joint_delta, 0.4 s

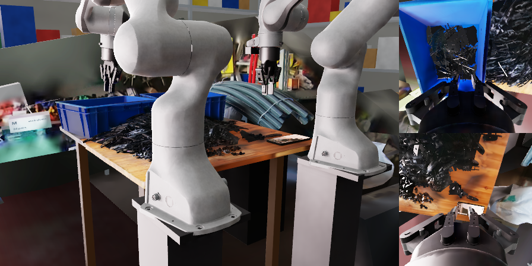R joints 17 -35 -28 -165 -21 131 -47, 322 -319 192, -1 1 -100, 16 -99 -1, 30. L joints 0 44 -18 -71 21 117 16, 756 134 191, 11 8 -99, -99 -12 -12, 32. Camera -635 662 337, 80 -56 -23, -57 -82 0

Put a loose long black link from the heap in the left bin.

R500500500500500500500499 L475353475247500622417501
